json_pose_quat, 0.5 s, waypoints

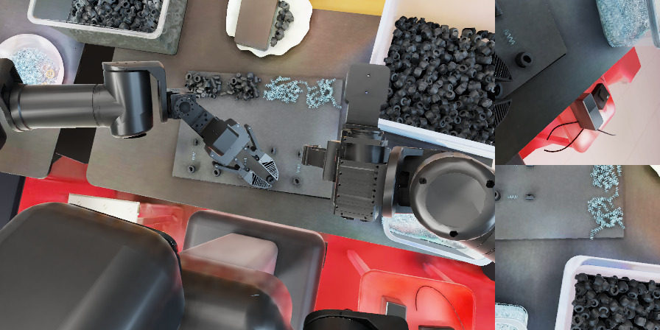R 271 -214 181, 20 2 -98, 6 -100 -1, 94. L 218 -72 40, -42 -70 -58, -86 51 0, 15. Camera 181 -170 850, 7 18 -98, 19 -97 -16
{"right": {"position": [0.271, -0.214, 0.181], "rotation": [0.006, -0.994, -0.031, -0.102], "gripper": 0.094}, "left": {"position": [0.218, -0.072, 0.040], "rotation": [0.401, 0.439, -0.771, 0.227], "gripper": 0.015}}

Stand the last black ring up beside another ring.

{"right": {"rotation": [0.006, -0.994, -0.031, -0.101]}, "left": {"position": [0.219, -0.073, 0.030], "rotation": [0.402, 0.441, -0.769, 0.228], "gripper": 0.008}}
